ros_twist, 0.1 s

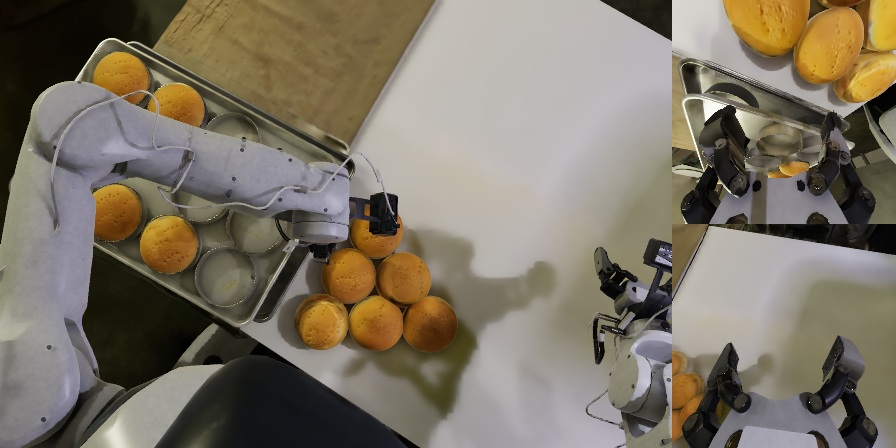R 553 -349 179, 78 21 -59, 24 -97 -2, 119. L 346 110 83, 0 0 -100, -87 -50 0, 100. Camera 227 11 1155, 13 8 -99, 52 -85 0

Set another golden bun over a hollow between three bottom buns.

right_twist: {linear: {x: 0.000, y: 0.000, z: 0.000}, angular: {x: 0.00, y: 0.00, z: 0.00}}
right_gripper: {position: 0.120}
left_twist: {linear: {x: -0.084, y: 0.119, z: 0.009}, angular: {x: 0.00, y: 0.00, z: 0.00}}
left_gripper: {position: 0.100}
